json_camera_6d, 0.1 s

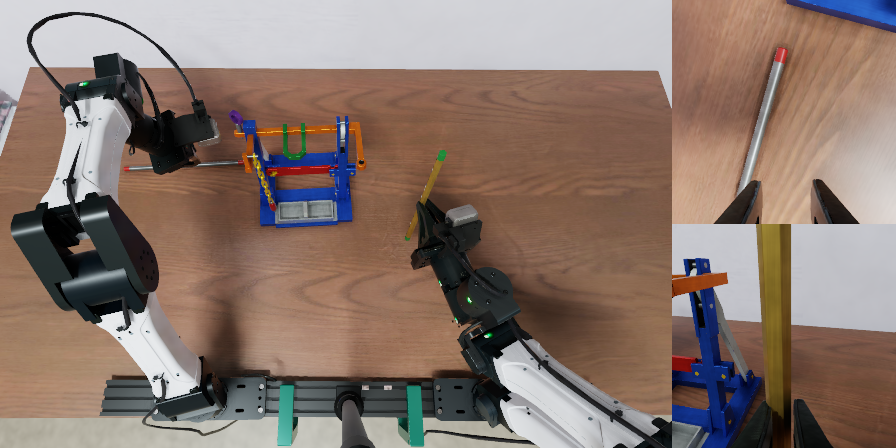R 150 -26 654, -31 -87 38, 95 -26 17, 11. L -284 -136 768, 25 11 96, 34 92 -20, 24. Camera 796, 1 -34 -94
{"right": {"position": [0.150, -0.026, 0.654], "rotation": [0.049, -0.412, -0.910, 0.950, -0.263, 0.170], "gripper": 0.011}, "left": {"position": [-0.284, -0.136, 0.768], "rotation": [0.908, -0.375, -0.188, 0.339, 0.920, -0.196], "gripper": 0.024}}

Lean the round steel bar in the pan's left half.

{"right": {"position": [0.150, -0.026, 0.654], "rotation": [0.049, -0.411, -0.910, 0.950, -0.263, 0.170], "gripper": 0.000}, "left": {"position": [-0.319, -0.149, 0.785], "rotation": [0.962, -0.249, -0.117, 0.227, 0.959, -0.172], "gripper": 0.024}}
